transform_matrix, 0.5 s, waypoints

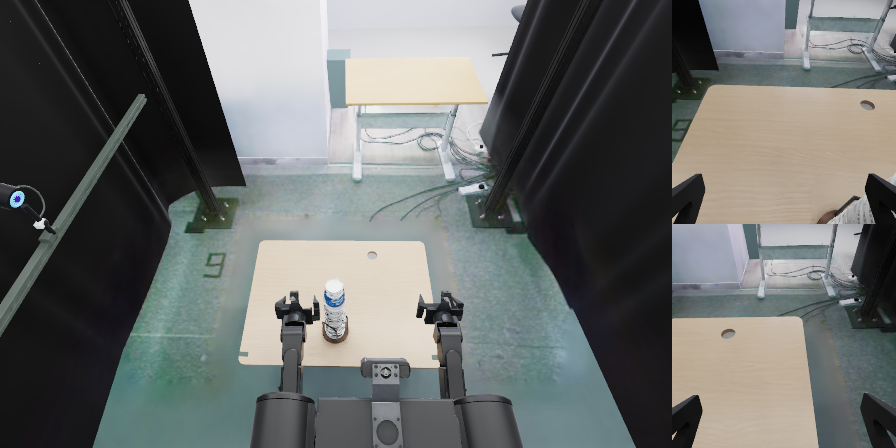R 444 -233 307, 93 0 -36, -1 -100 -1, 99. L 444 232 298, 92 0 -39, 1 -100 2, 99. Camera -110 75 1416, 62 3 -78, 1 -100 -2
right matrix: 0.362 -0.010 0.932 0.444 -0.015 -1.000 -0.005 -0.233 0.932 -0.012 -0.362 0.307; gripper: 0.099
left matrix: 0.393 0.008 0.920 0.444 0.022 -1.000 0.000 0.232 0.919 0.020 -0.393 0.298; gripper: 0.099

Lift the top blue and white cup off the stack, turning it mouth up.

left matrix: 0.304 -0.175 0.936 0.420 -0.010 -0.983 -0.181 0.227 0.953 0.046 -0.301 0.321
